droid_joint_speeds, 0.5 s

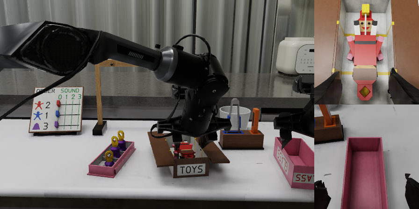R joints -17 85 -28 -37 -15 30, 342 -363 97, 76 -8 -64, -10 -100 0, 87. L joints -61 139 -116 36 64 -84, 358 -114 68, 57 10 -82, 17 -99 0, 51. Camera -271 -71 323, 97 5 -25, 5 -100 0

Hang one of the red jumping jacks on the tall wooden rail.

[0.00, 0.00, 0.00, 0.00, 0.00, 0.00, 0.12, 0.03, 0.05, 0.00, 0.01, -0.05, -0.01, 0.49]
